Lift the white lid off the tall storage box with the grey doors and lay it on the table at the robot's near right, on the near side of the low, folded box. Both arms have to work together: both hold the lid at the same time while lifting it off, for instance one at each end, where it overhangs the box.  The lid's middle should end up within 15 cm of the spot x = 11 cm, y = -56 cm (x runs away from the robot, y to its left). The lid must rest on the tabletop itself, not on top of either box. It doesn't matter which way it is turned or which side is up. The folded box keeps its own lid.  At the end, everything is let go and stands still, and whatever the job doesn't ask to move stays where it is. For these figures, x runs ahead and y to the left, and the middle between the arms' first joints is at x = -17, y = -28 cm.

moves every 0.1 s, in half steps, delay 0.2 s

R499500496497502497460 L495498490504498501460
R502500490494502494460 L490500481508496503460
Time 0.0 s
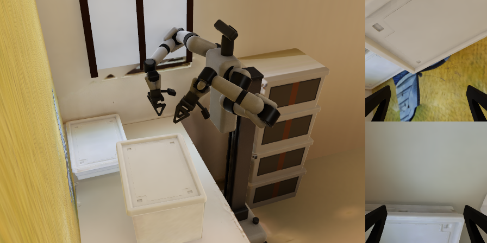C534 R464778683503600500534499406089e492701758 L491732594444580480486467407090e583708567

R499500485492504493469 L486498474509494503468
R500500483492502493489 L488502474509496503489
R502502484492502493500 L487500476511496504500
R503502486492502493500 L488500474511494504500
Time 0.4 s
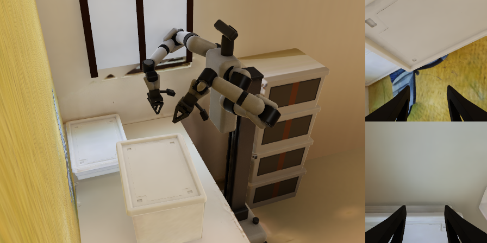C534 R463778681506600496531494405044e492702758 L488731589442579482489470405043e583708567

R504502484491504490500e496498494 L488498474511494504500
R502500488493502491500e494496494 L490500479509496503500
R503498486492502493500 L491500478509496503500
R502496482490502492500 L494502476511494504500
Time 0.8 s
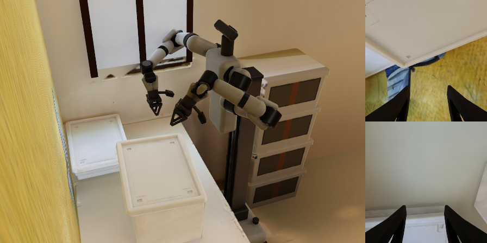C534 R462780679511599491528489405044e491703757 L485730584440578485493476403044e585710567

R502500484490504492500 L493500472511494504500
R500500483490502492500 L493502474511494504500
R502500484491502490500 L493500472511494506500
R502502482491504490500 L494500475511494504500
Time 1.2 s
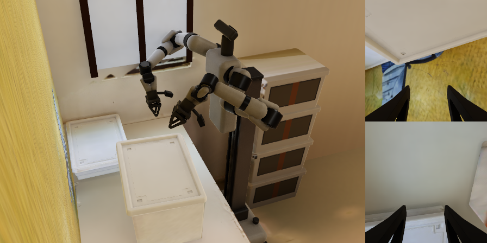C534 R462779676514598485525482405044e490704756 L484730579438577488497482402044e586711568

R504500484492504493500 L496502477509496503500
R504500484493502491500 L496502477511496504500
R502500484491504490500 L498502476513494505500
R500502483489504490500 L500502470512492507500e506524500
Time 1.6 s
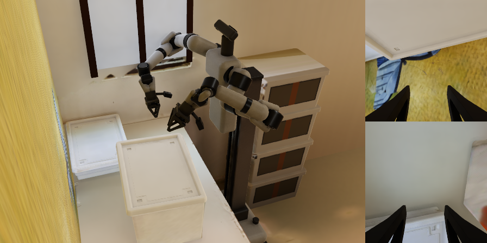C534 R462779673519596480522476405044e489707755 L483730574436576490500488401044e587713568

R501500481489504490500 L501502473512494507500e504524499
R501502481489504490500 L498486476509496510500
R503500480488502491500 L495478473507496509500
R502500482489504490500 L501498473511494506500
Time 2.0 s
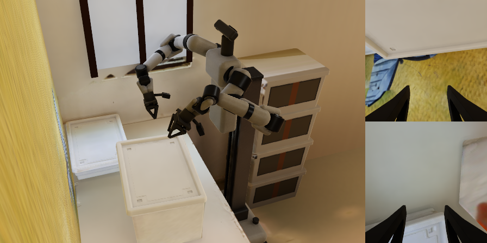C534 R461780670524593473517469406044e489709754 L483731568433574494506496400044e589717569

R502500482489504490500 L503500474512494507500
R501500481489504490500 L506500472512494507500
R503500480489504490500 L506502472512494507500
R504500478489504490500 L506504472512494507500
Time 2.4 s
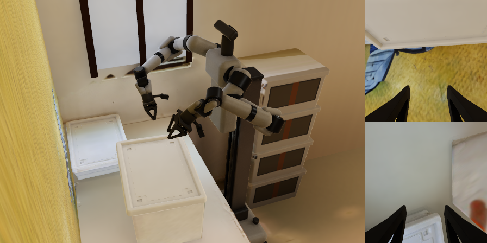C534 R460780667528590467512462408044e488712752 L483730562431572496509503401044e590719570

R502500482490502492500 L506506479511494504500
R502500484490502492500 L508506479511494504500
R502498482489504490500 L509506480512494507500
R501498479487504489500 L511508474512494507500
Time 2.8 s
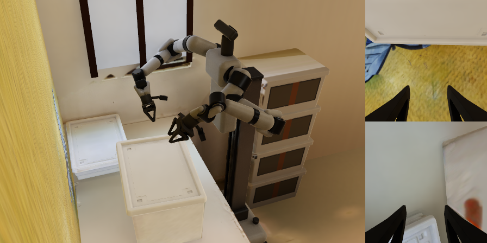C534 R460781664531586461508456410044e487716751 L484730557428569498513510401044e591721571

R501500479487504489500 L514508473512494507500
R501500479487504489500 L511506474512494507500e502524507
R502498484491504490500 L509506482511496504500e498522506
R502498484490504492500 L510500484509496505500
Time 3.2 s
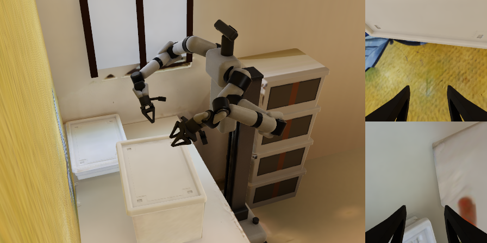C534 R459781660535581453501450414044e487719749 L487732552425566500517519403044e593724572

R500498483488504491500 L511494481510496508500
R501500481489504490500 L515502476512494507500
R501500479490504488500 L516504474512494507500
R502498477487504489500 L514508480512494507500
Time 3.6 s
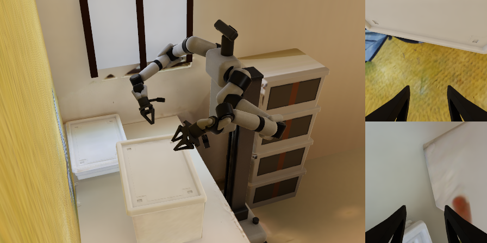C534 R459782657538576448496445417044e486722748 L489732547423563501520526405044e594727574

R504500484490502492500 L512508485509496503500
R504500484490502492500 L513508488509496503500
R501498481489504490500 L514508484511496504500
R499498478487506489500 L520512480513494505500
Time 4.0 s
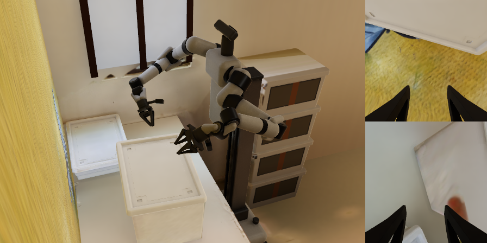C534 R459782654541571442491441420044e486725745 L492733544420560502522532408044e595730575

R501498479487504489500 L521514478512494507500e500524511
R501498479487504489500 L518512479512494507500e500524511
R500496483490504492500 L514506486511496506500
R502496484490504492500 L512498490509496505500
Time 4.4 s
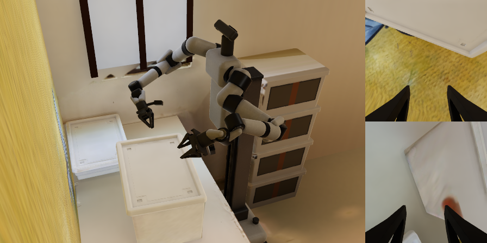C534 R458783650543564436483436425044e486729743 L496737539418558503525541412044e596732577

R498496482488504491500 L515504488511496506500
R499498478487504489500 L519508482512494507500
R502498477487504489500 L519508483512496507500
R502498477486504491500 L519510482512494507500
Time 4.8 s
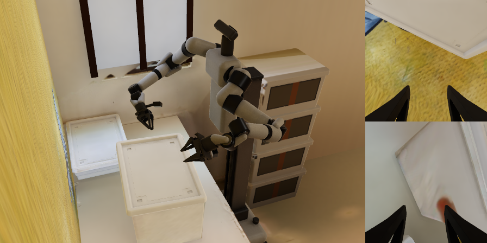C534 R457783647544557431478433430044e486732741 L499736536416554504526547416044e596734579

R501498485490504492500 L514510490509496503500
R501498485490504492500 L514512490509496503500
R499496480488504491500 L516510491511496504500
R500498477487504489500 L523514485512494507500
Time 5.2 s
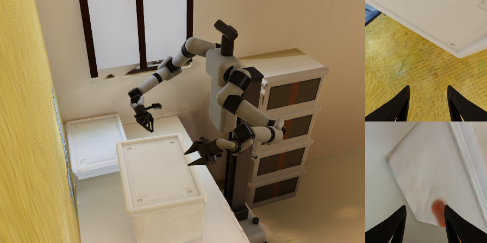C534 R457783644545551426472430434044e486736738 L502737533414551504527552419044e597736580

R501498475487504489500 L523516485512496507500
R500496477487506489500 L520516486512496507500
R500496477485506488500 L521514484512494507500e497516509
R500498477485506488500 L520514486512494507500e497518509
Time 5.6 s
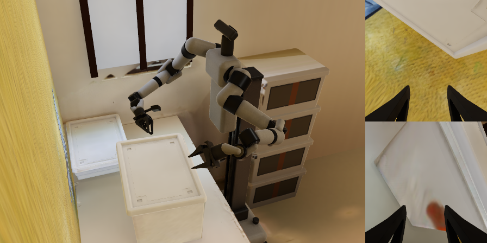C534 R457784639545542422465427441044e487739734 L506739529412547504528559424044e598738582

R501498475487506489500 L520514486514494507500
R501496475487506489500 L519508488512494507500
R499494478486504491500 L519510490512496507500
R498496487500508477500 L518510492512496507500
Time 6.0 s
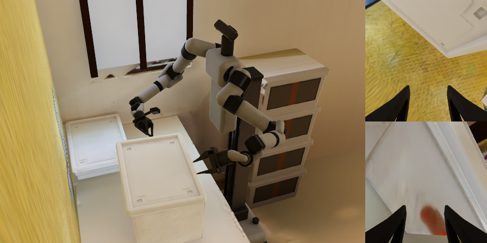C534 R457784635545533417458426448044e487742731 L511743525410543503530566431044e598740583

R500494494514514461500 L518514492512496507500
R504502501525514456500 L521516490514494507500
R499498508524512458500 L521516490514494507500
R500496506518508468500 L517514495512496507500
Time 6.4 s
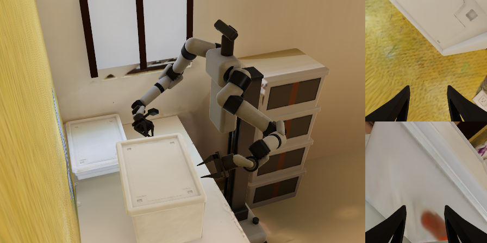C534 R457784632544527414437441449044e487741731 L515744522408539502529572437044e598741584

R502496505521508467500 L514514497512498507500
R503498503524512458500 L517516495514496507500
R502496505525514454500 L520520492514494507500
R502498505525514454500 L520520492514496507500
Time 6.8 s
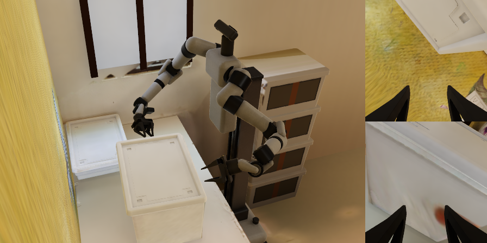C534 R456784632544527415420469449044e486736735 L518747520406535501529578444044e598743586

R502496505517508472500 L511512498511498506500
R503496503518508468500 L510508495510498508500
R504496501523512455500 L513510494512496509500
R506496502526514448500 L518518492514496509500
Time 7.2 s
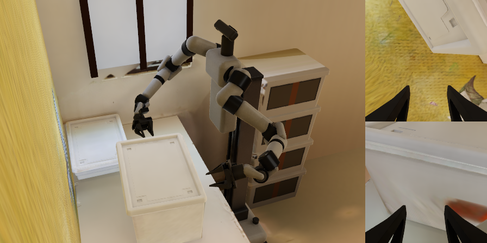C534 R456784633544528415411499454044e485731738 L522750519405532500528583451044e598745587

R503494503523514453500 L515518495514496509500
R503496503526514452500 L510516495514496509500
R504496501528516446500 L510516495513496511500
R503496499531518443500 L513518494515494512500
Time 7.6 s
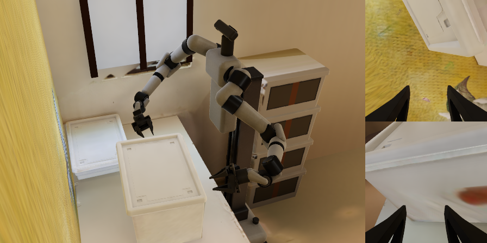C534 R456784633545527415414538467044e483727738 L526755516404528497527588460044e596747588

R503494497521512459500 L509512499511498510500
R504494495523514455500 L507514498512496509500
R500500500531518443500 L505516498513496511500e503502503
R498498499533520438500 L507524498517494512500e507502505
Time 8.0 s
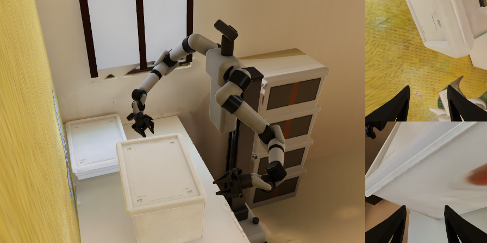C534 R456783633545527415431571486044e481724736 L529758515403524495525592468044e595749590

R498494495519512464500 L504514499510496508500
R498492495520514463500 L504518499511496506500
R496496499527518448500 L503518499514494509500
R496496499529520443500 L503524497516492510500
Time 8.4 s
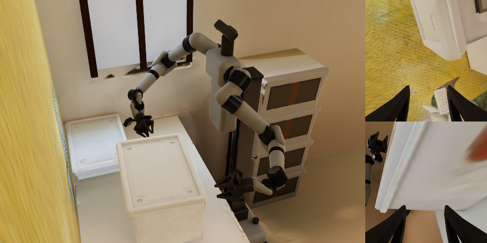C534 R457784633545528415459591508044e479724732 L530762515402519493520595477044e595750591

R496494494518512462500 L501516498511494506500
R500486489500504483500 L496510499509496505500
R500480487488500491500 L494510500508496507500
R502478488484500492500 L495514502508496507500
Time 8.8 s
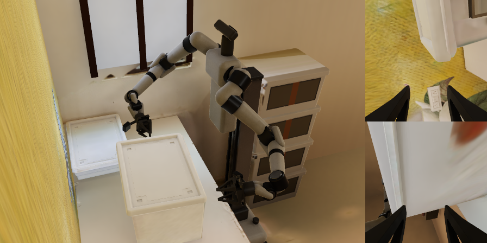C534 R457784633545527415487596524044e477725728 L531766514402516490517597486044e594752592

R505486491488500493500 L496514501508496507500e502504505
R508490495490500492500 L496510499509496505500
R506490496491500495500 L496508501507498505500
R504490495493500495500 L497508501
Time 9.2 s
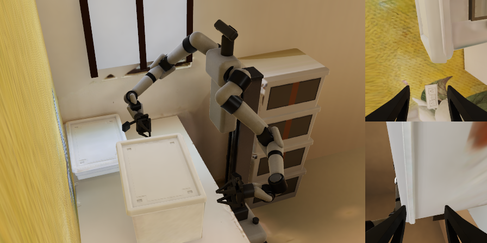C534 R457780631546516413492599514044e477726727 L530769514401512488513599492044e594753593

R505492493493500495500 L495508502503498503500
R505490491493500495500 L495508502505498504500
R505492493493500495500 L495508502505498504500
R504494495493500495500 L495506502506498502500
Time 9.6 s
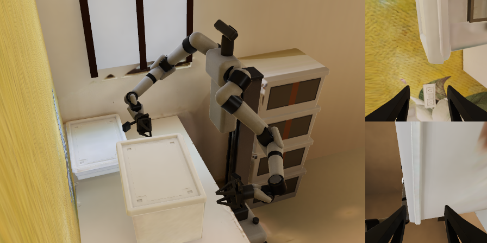C534 R458778630547511412495599510044e477727727 L531771514402512487512599494044e594753593

R502494494493500495500 L494504500505498504500
R505494493493500495500 L493506502505498504500
R505492493492500497500 L494506500
R505492493494500498500 L494504500503498503500
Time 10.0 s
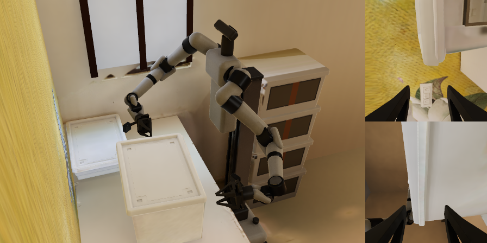C534 R459777629547506412497600506044e478728726 L531773515402511486512599498044e594754594

R503492492494500498500 L494502500505498504500
R503490492493502495500 L493504502504498506500
R503490492493502495500 L493504502503498503500
R503496497 L494502500
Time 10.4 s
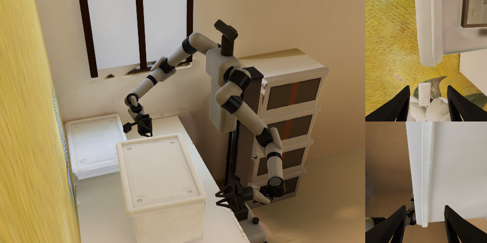C534 R459776628547503412499600503044e478729726 L530774515402510485510599500044e593755595

R501494496 L494498500
R499494497 L494496500
R499494497 L494496500
R501496498 L496496499
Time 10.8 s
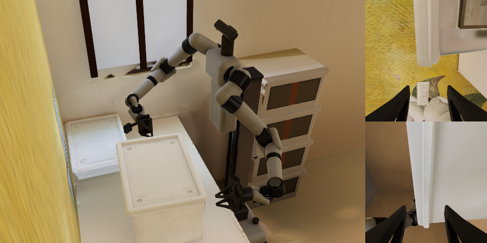C534 R460776628547502412500600502044e478730725 L530774515402510484510599501044e593755595

R499496497 L496496499
R501496498 L496498501
R499496497
hold
hold
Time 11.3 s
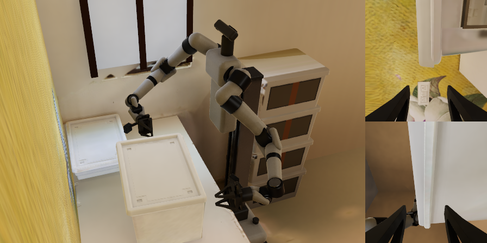C534 R460775627547501412501600501044e478730725 L530774515402510484510600501044e593756595

hold
R504498489 L489498500
R508496479 L478496501
R513496477 L472494500501502503500
R514498480 L475494499
R515502482499498502500 L479496499
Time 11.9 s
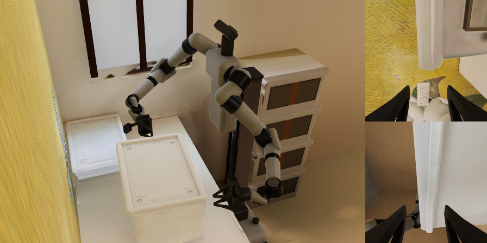C534 R460774624546500411500600500044e478730724 L527774515402509484509600501044e592756595

R515502482 L482496498
R512504490 L487498500
R511506493 L490498498
R512506491 L488500498
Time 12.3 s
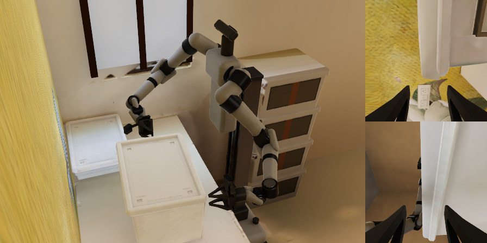C534 R461773621546499411499600499044e478731723 L523773515402509484509600502044e590756594

R512506490 L485500499e483506500
R514506490 L487500500e483508500
R512506491 L489500500
R512506491 L492500499
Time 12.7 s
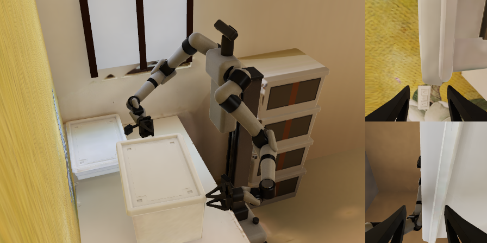C534 R462773620546499411499600499044e478731723 L520773514402508484508600502044e588757594

R512506491 L492502499
R511506493 L492502499
R511508493 L491506501
R511506493 L492506499
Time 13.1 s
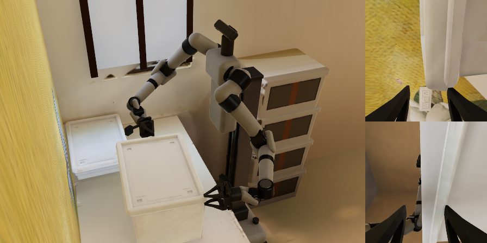C534 R463773618546499411499600499044e478732722 L518773514401508485508600502044e587757594

R513506494 L492504499500500500494
R513508494 L491502501498500499494
R511508493 L492502504
R512506491 L492502504
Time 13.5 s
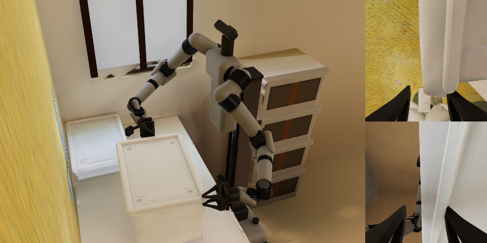C534 R463773617546499411499600499044e478732721 L517773514402508484508600502038e586758594

R511506493 L492502504
R510508497503500499460 L495502502500500500462
R508508501503500499460 L497500501500500500462
R508508501503498499469 L497498501500500500476
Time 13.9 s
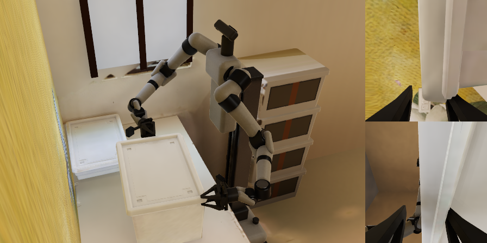C534 R464773615546499411499600499030e478732721 L516774514402508484508600502024e586758594

R506500500501498498480 L497498501500500500479
R506502500502498501480 L497498501500500500479
R506502500502498501480 L499500502500500500479
R506502500
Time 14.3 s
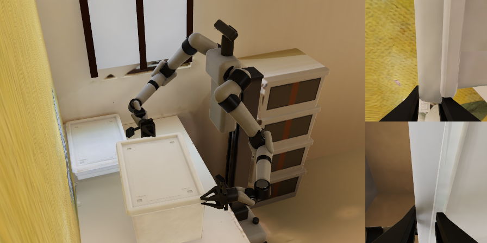C534 R464774615545500411499600500020e478733721 L516774514402509484509600502021e586758594

R506502500
R504502499
R504502499
R504502499
R504502499
R504502499
R504502499
R504494499 L499494502
R504490499 L499488502
R504478499 L499474502
R503466499 L499464502
R503452499 L497452503
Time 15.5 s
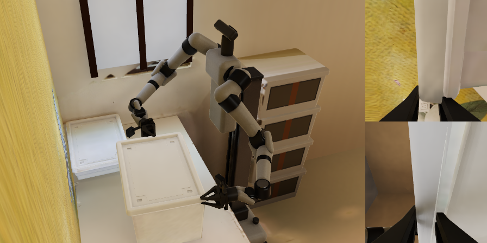C534 R464772616545500411501600500020e478731722 L515773514402510484510599502021e586758595

R503446499 L499448502
R503464499 L499466502
R501484496 L500486500
R503496497
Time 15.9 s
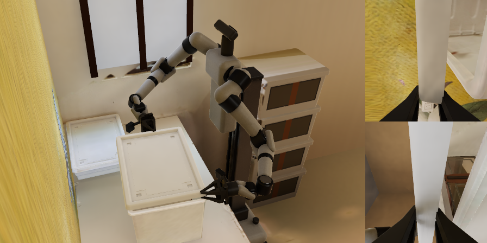C534 R465764616546500411500600501020e477728724 L515764514402508484508600502021e587758595

R503498497
R501498498
R501496496
R501496496
R501496498
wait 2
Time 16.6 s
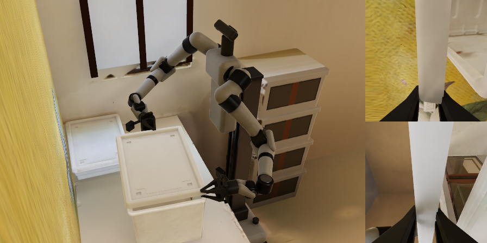C534 R465764616546500411500600501020e477727725 L515764514402508484508600502021e588758595

hold
R503496510500502500490 L493498508500504500490
R508494520500506500490 L484496513500508500490
R508496531501508498490 L479496518500510500490
R507500534499510497490 L477498522501510498490
R504498529499510497490 L480496520500508500490
R504498529499510497490 L476494519500508500490
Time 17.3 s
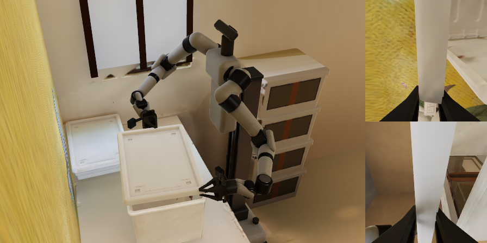C534 R467763620543501410499600500020e479726730 L513763516401508487508600502021e588757594

R504500529501510498490 L473498520500510500490
R505500532501510498490 L471496521500512500490
R507500532501510498490 L471492521498512499490e504490489
R507498532501510498490 L470492523498512499490e507490488
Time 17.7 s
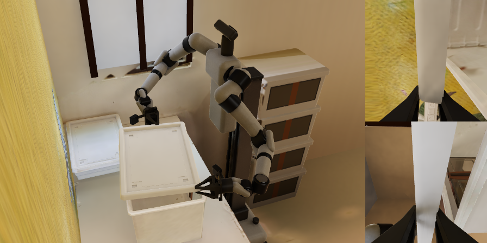C534 R468762625538500407499600500020e481723738 L509763519401508492508600502021e588757593

R507498532501510498490 L470492525498512499490
R507498532499512496490 L474496525500512500490
R506500530499512496490 L475496523500510500490
R504498529499510497490 L473496522500510500490
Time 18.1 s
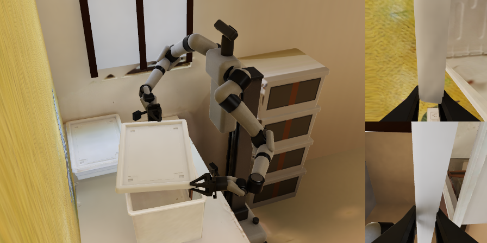C534 R470761631533501405499600501021e484719744 L504761522400509498509600501021e588756591

R501496526498510499490 L470492523500512500490
R503496527499512497490 L468492523500512500490
R505496527499512497490 L470494523500512500490
R504498529501512498490 L470496525499512502490
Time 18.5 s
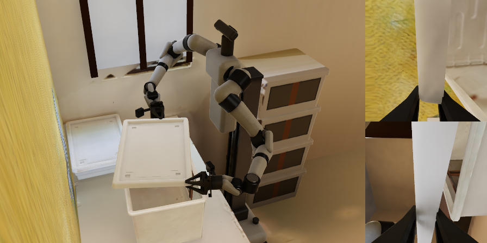C534 R472760635527501404499600500021e488715750 L499761525400509504509600500021e586755590

R505498527498512499490 L468494524499514502490
R505498527498512499490 L468492524499514502490e496488482
R503498527498510499490 L472492524498512499490e498486482
R504498525501510498490 L474494525498512499490
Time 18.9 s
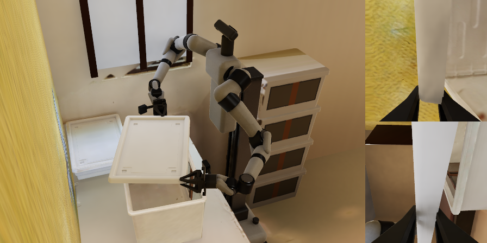C534 R474760640520500402499600500021e491710754 L494760528401508511508600500021e584754587

R504498523500510500490 L472496524500512500490
R504500525500510500490 L470498525500512500490
R504500523500510500490 L472496524499512502490
R504500523500510500490 L472496524499512502490
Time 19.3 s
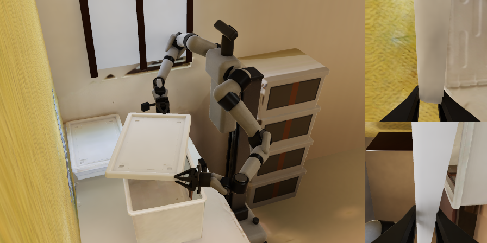C534 R476759644515500401500600500021e494706757 L489760531402509516509600499021e583752585

R504500523500510500490 L471496526499512502490
R506500524500510500490 L471494526499512502490
R507500522500510500490 L474494525499512502490e491486484
R507502522500510500490 L474494525499512502490e492484482
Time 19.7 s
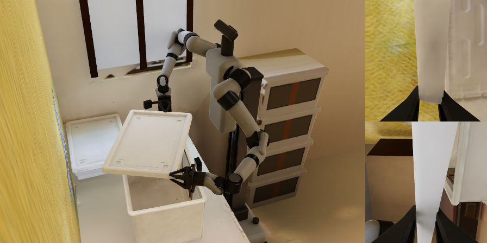C534 R477759648509501400500600501021e497702760 L484760535403509522509600499021e580751582

R505502521498510499490 L471494526498512499490
R505500521498510499490 L471492526497514501490
R506500519499510502490 L471492526499514502490
R506498519499510502490 L473492526499512502490
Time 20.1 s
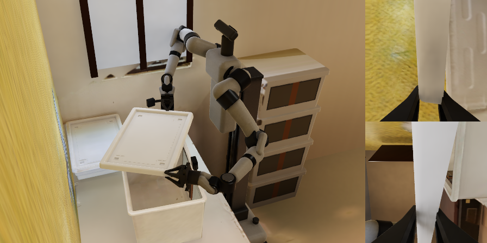C534 R479759651503500400500600500021e500698761 L478759538404509528509600498021e578749580

R505500521499510502490 L473494526499512502490
R505500521500510500490 L473496526499512502490
R506500519500510500490 L475494527500512500490
R504500518499510502490 L475494527500512500540
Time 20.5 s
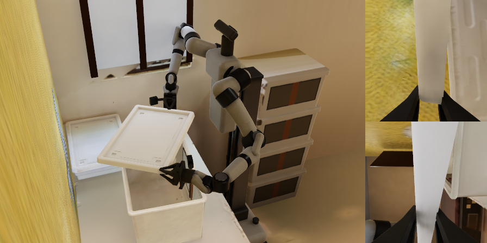C534 R481759654497500400500600500021e502694762 L473759541406509534508600497020e574748578

R504500518499510502490 L475494527499512502540
R504500518500510500490 L476494525497512501540
R505502521498510499490 L474490518499510502526
R503500522497510501490 L474492518499510502511
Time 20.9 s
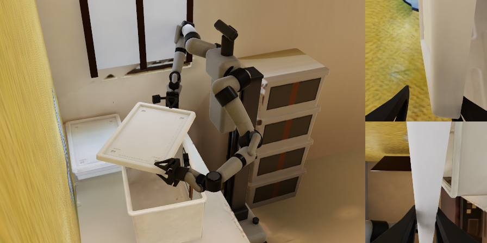C534 R484759657491500400500600500020e504691763 L469758546409510541509600496060e570746576

R503500522497510501490 L474494518499508502505
R504498518498510499490 L474492518499508502500
R504500518500510500490 L476494519501508503500
R502500518499510502490 L478494520501508503500
